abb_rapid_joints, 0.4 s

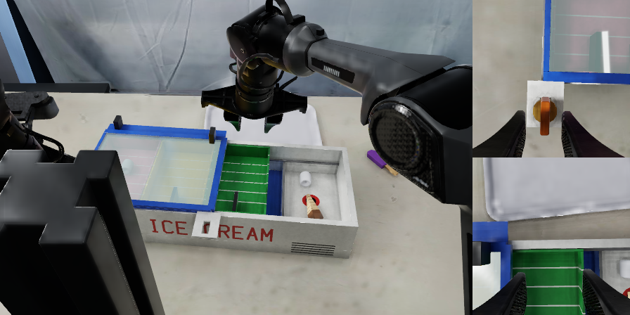R joints 35 117 -99 -14 59 43, 422 -59 157, 41 1 -91, -4 -100 -2, 41. L joints -16 76 -49 3 53 -12, 264 238 148, 29 -3 -96, -6 -100 1, 27. Camera -157 -48 592, 75 2 -66, 3 -100 0
T_ROB_R: MoveAbsJ [35.1,116.5,-99.3,-13.6,58.6,43.2], vmax, fine, tool0;
T_ROB_R: g_MoveTo 41.2;
T_ROB_L: MoveAbsJ [-16.1,76.3,-49.5,2.8,53.3,-11.9], vmax, fine, tool0;
T_ROB_L: g_MoveTo 27.3;

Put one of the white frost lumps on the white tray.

T_ROB_R: MoveAbsJ [25.9,115.2,-93.2,-6.4,60.4,30.8], vmax, fine, tool0;
T_ROB_R: g_MoveTo 40.8;
T_ROB_L: MoveAbsJ [-15.9,75.5,-50.1,2.4,54.4,-10.9], vmax, fine, tool0;
T_ROB_L: g_MoveTo 28.4;
